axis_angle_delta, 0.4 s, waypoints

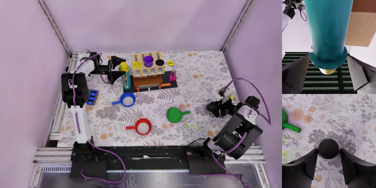R 246 -380 91, 70 47 -54, 55 -83 0, 49. L 440 130 211, 2 -99 -14, 100 2 -1, 79. Camera -180 15 967, 50 2 -86, 0 -100 -2

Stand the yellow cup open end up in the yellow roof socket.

right position: 0.0 0.0 0.0; rotation: 0.60 0.80 -0.06 0.1; gripper: 3.6
left position: 0.0 0.0 0.8; rotation: -0.30 -0.95 0.11 1.0; gripper: 7.9
